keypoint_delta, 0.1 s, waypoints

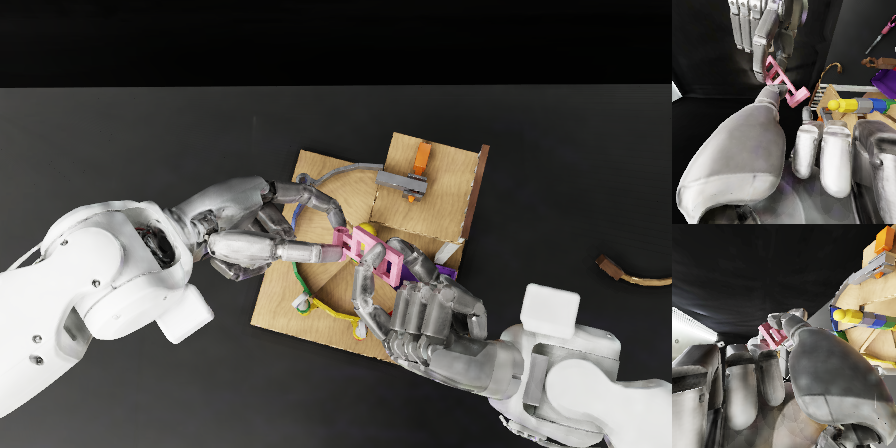R 43 677 118, -42 -10 90, 72 57 40, 4, tips -43 -88 190, -41 -98 190, -26 -77 96, -8 -80 90, 10 -86 79. L -4 724 131, 94 17 -30, 7 76 64, 41, tips -50 71 195, -49 122 196, -25 79 99, -6 81 93, 14 87 84. Camera 1030, 0 98 20, 100 0 0

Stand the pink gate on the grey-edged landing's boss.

R499500500505502503498496499t500500500i500500500r500500500l500500500 L505500500500497495500504501m500500500
